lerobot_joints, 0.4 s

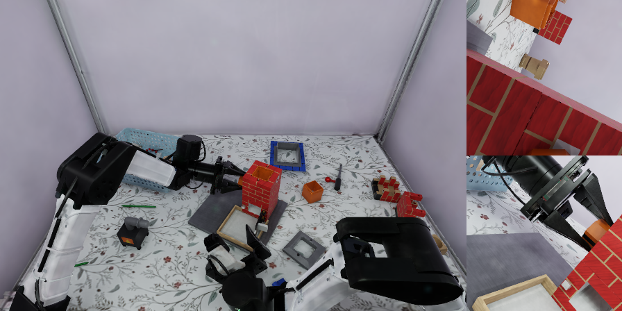R joints 86 128 57 55 73 -18, 191 26 98, 97 21 -7, 22 -81 55, 93. L joints -30 136 83 30 64 -94, 388 -1 104, -11 -98 -17, 38 -20 90, 39. Camera -184 17 678, 77 1 -64, 1 -100 -1
{"right_j1.pos": 85.7, "right_j2.pos": 128.0, "right_j3.pos": 57.3, "right_j4.pos": 54.9, "right_j5.pos": 72.6, "right_j6.pos": -18.3, "right_grip.pos": 99, "left_j1.pos": -30.4, "left_j2.pos": 135.8, "left_j3.pos": 82.6, "left_j4.pos": 29.7, "left_j5.pos": 64.4, "left_j6.pos": -93.5, "left_grip.pos": 42}

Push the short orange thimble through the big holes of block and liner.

{"right_j1.pos": 85.7, "right_j2.pos": 128.0, "right_j3.pos": 57.3, "right_j4.pos": 54.9, "right_j5.pos": 72.6, "right_j6.pos": -18.3, "right_grip.pos": 100, "left_j1.pos": -30.3, "left_j2.pos": 138.1, "left_j3.pos": 80.6, "left_j4.pos": 45.4, "left_j5.pos": 64.4, "left_j6.pos": -91.5, "left_grip.pos": 28}
